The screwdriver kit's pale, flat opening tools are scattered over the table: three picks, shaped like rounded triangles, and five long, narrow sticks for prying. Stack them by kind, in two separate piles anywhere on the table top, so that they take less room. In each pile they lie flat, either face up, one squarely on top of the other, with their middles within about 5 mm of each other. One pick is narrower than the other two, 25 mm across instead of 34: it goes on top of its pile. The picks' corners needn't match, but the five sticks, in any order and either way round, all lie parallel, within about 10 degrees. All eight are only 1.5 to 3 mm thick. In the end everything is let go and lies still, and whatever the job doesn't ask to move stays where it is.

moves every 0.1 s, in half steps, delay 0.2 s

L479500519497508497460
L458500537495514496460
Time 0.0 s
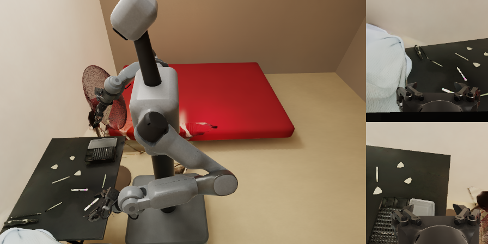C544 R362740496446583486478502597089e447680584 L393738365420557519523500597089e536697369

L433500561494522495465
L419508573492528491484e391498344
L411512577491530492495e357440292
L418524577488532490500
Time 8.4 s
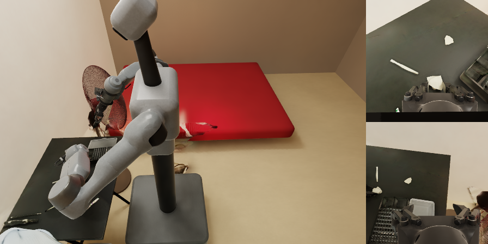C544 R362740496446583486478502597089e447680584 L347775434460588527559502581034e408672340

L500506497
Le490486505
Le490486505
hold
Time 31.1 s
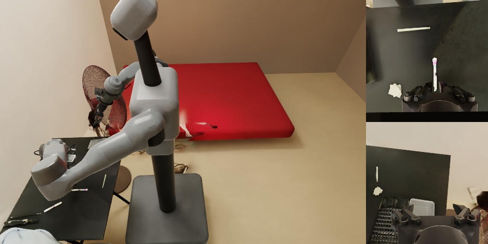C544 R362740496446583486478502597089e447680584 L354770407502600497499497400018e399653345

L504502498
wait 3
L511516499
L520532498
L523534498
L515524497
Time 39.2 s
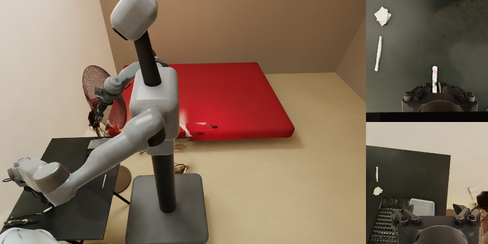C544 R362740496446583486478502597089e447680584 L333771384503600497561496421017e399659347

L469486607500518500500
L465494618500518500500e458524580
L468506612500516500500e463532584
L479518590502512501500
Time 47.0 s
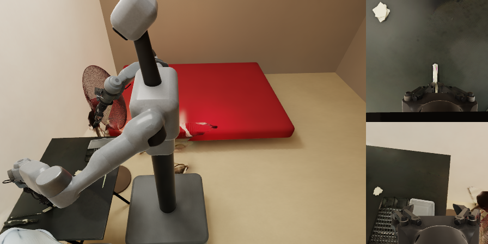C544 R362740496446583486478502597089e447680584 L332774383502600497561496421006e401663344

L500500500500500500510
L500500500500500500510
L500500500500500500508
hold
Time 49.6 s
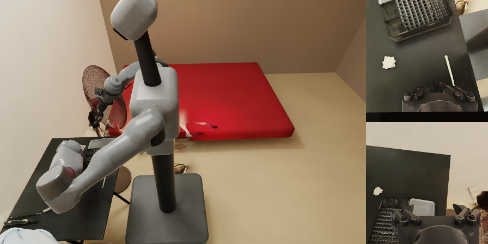C544 R362740496446583486478502597089e447680584 L378768416503599514599499487015e405650339

L549508495492472501500e475442545
L525502490494492500500
L503496497
L498496499
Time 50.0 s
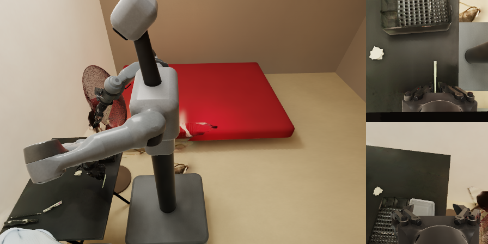C544 R362740496446583486478502597089e447680584 L388770418501599511600499506015e398635348

L497496497
L498496499
hold
hold
hold
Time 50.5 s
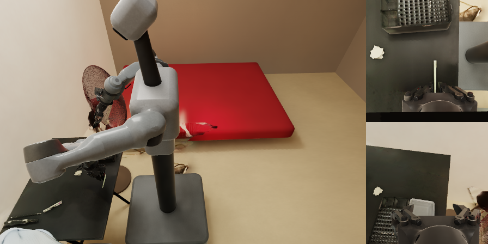C544 R362740496446583486478502597089e447680584 L388770418500599511600499506015e398634348

hold
L499516510
L500532518
L503536518e471506543
L503528515e473490548
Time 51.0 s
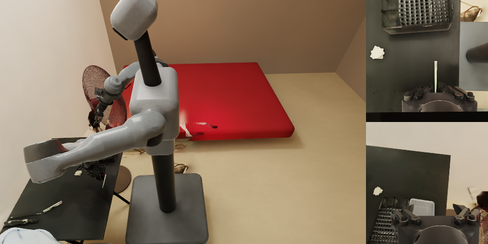C544 R362740496446583486478502597089e447680584 L388772419500599510600499507015e397635350

L497518500
L497512497
L498510499e487478534
L502510501e482470545
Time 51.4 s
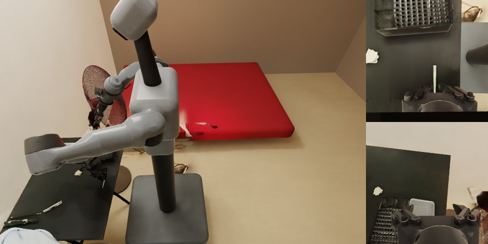C544 R362740496446583486478502597089e447680584 L388776421500599511600499507015e393635357

L495504496
L497504495
L497504497e492484525
L497504497e492484525
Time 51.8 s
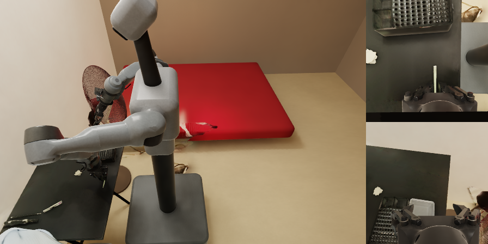C544 R362740496446583486478502597089e447680584 L389777421501599511600499507015e391632362

L497504495
L497504497
L497504497
L497504497
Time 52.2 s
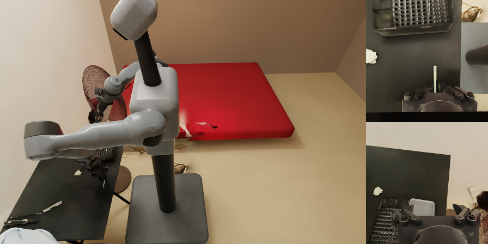C544 R362740496446583486478502597089e447680584 L389777421501599511600499507015e391630364

L497504497
L497504497
L497504497500502500489
L497504497500502500489
L500504497500500500494e495488522
Le496488520
hold
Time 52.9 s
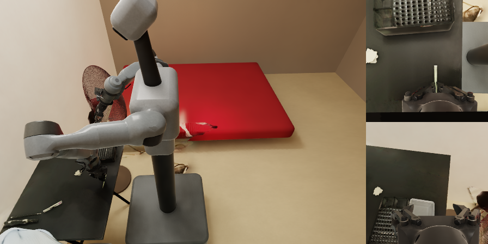C544 R362740496446583486478502597089e447680584 L388778421500599511600499507005e390630365

hold
L501502498500500500505
L501482498
L501462498
L473456482501514498500
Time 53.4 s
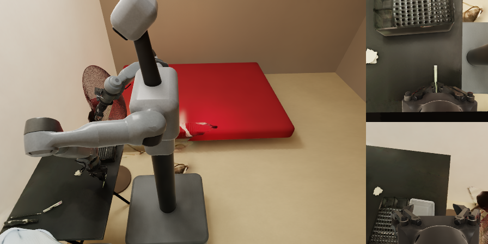C544 R362740496446583486478502597089e447680584 L388777421500599511600499506005e391627366

L445464466501526498500e514444514
L405472435500538503500e513454509
L389474421500548503500
L378480412499548502500
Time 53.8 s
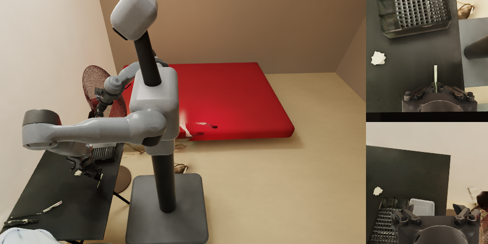C544 R362740496446583486478502597089e447680584 L380770415505599512599497487005e393620367

L377484413499550502500
L378492415500550500500e496530480
L382500413500550500500e491550474
L384510417502548501500
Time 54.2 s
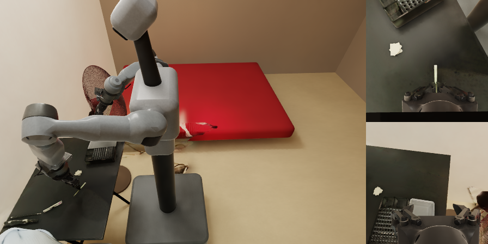C544 R362740496446583486478502597089e447680584 L358767397509599509587496450005e393619367

L382514420502548501500
L407518434500538500500
L428518446497528500500e488568495
L462510473500516500500e495544490
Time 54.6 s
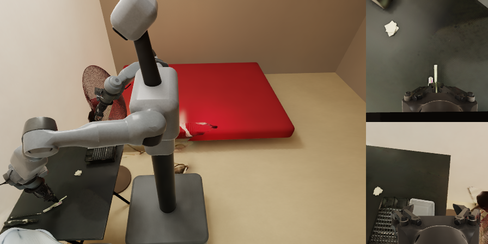C544 R362740496446583486478502597089e447680584 L337769382512599507565497424005e390630365

L485504495
hold
hold
L503500503
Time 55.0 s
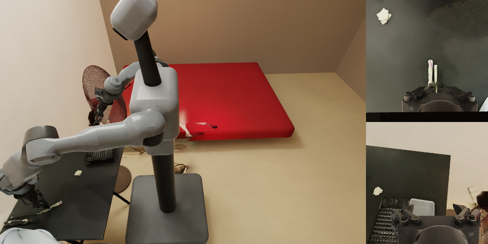C544 R362740496446583486478502597089e447680584 L331771379512599506560498420005e389636365

L503500503
hold
hold
hold
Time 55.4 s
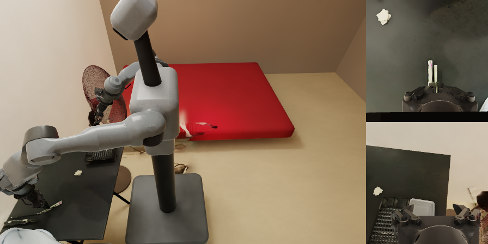C544 R362740496446583486478502597089e447680584 L332771379513599506560497420005e389637365

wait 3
L501504511
L500510521
L500514521
L501512517
L498508509e505518485
L498504506e506518481
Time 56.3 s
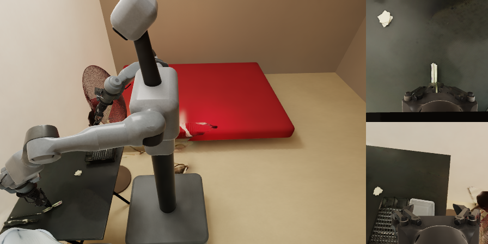C544 R362740496446583486478502597089e447680584 L332773382513599506560497420005e388638366

hold
hold
hold
hold
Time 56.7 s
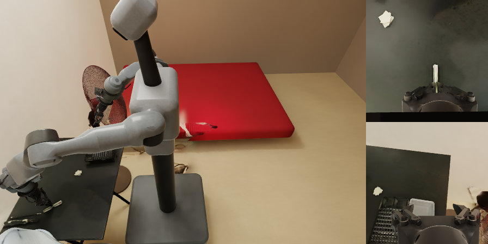C544 R362740496446583486478502597089e447680584 L332774383513599506560497420005e388640365

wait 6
L498500499498500499514
L498500499498500499510
L500500503500502500507
L502500504
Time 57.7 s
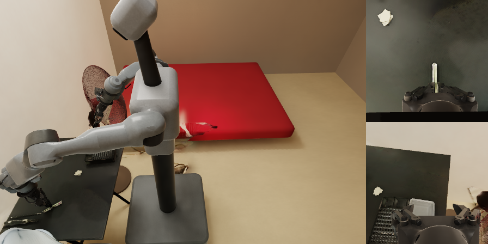C544 R362740496446583486478502597089e447680584 L332774382513599505560497420014e388640365

hold
hold
hold
hold
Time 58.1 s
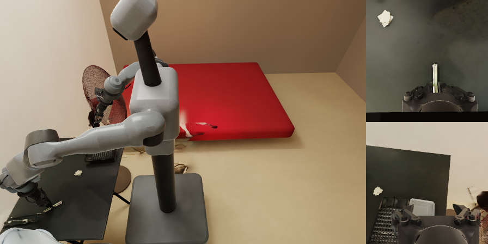C544 R362740496446583486478502597089e447680584 L332774383513599506559497419015e389639365

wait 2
L488456490500500500540
L474414481500500500540
L461390475500498503540
L464392477500498503540e524468463
L478436486500498503533e517490467
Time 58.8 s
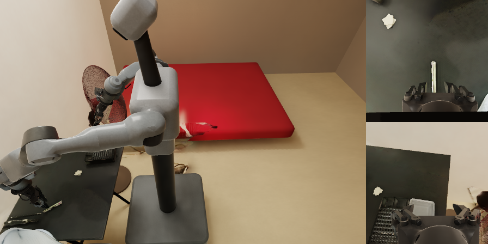C544 R362740496446583486478502597089e447680584 L329760380514599505559496419055e390635363

L487480502503498503521
L502502504501500498508
L503504503
L502504501
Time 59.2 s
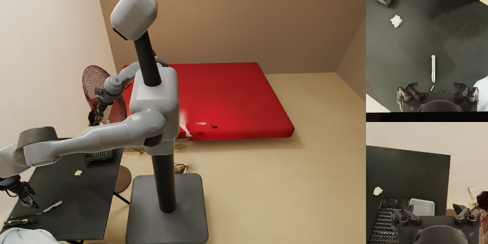C544 R362740496446583486478502597089e447680584 L326752378513599505560497420087e392632360

L503504503
hold
hold
hold
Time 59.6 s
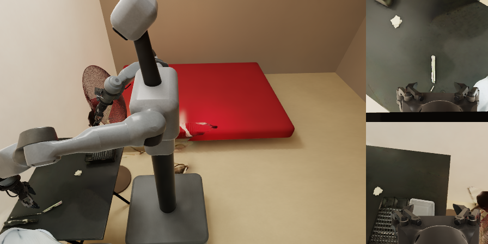C544 R362740496446583486478502597089e447680584 L326752378513599506560497420088e392632359

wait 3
L517530514494500510460
L533560526486500520460
L548572527488502511460
L537568518492502506460e498526493
L516556506496500505471e495534493
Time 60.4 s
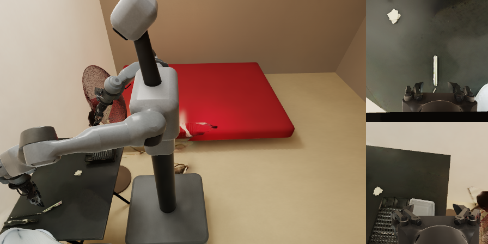C544 R362740496446583486478502597089e447680584 L330762382504600499561497420048e393632359

L512548508500500500483
L500530497500500500495
L497522497
L498514496
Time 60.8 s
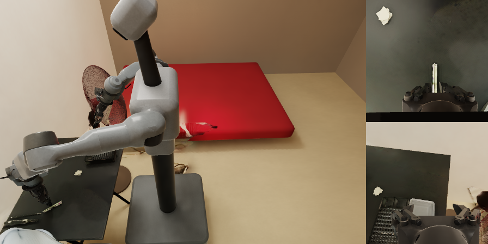C544 R362740496446583486478502597089e447680584 L332772383502600497560497420020e392636359

L497512497
L497508497
L497506497
hold
